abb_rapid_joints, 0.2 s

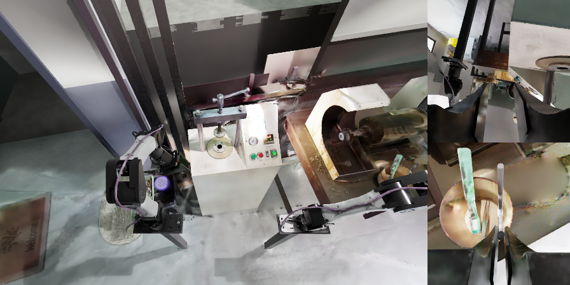R joints -85 127 101 -33 -53 -53, 161 -809 90, 82 -24 -52, -28 -96 -1, 7. L joints 0 87 55 -65 31 -95, 221 193 96, -12 -52 -85, 98 7 -18, 33. Camera -193 48 959, 53 2 -84, 1 -100 -2
T_ROB_R: MoveAbsJ [-85.2,127.1,101.0,-33.0,-52.8,-52.9], vmax, fine, tool0;
T_ROB_R: g_MoveTo 7.2;
T_ROB_L: MoveAbsJ [0.1,87.5,54.5,-65.4,31.1,-94.5], vmax, fine, tool0;
T_ROB_L: g_MoveTo 32.7;

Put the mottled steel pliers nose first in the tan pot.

T_ROB_R: MoveAbsJ [-84.7,128.6,101.6,-33.7,-52.2,-53.4], vmax, fine, tool0;
T_ROB_R: g_MoveTo 0.0;
T_ROB_L: g_MoveTo 32.5;
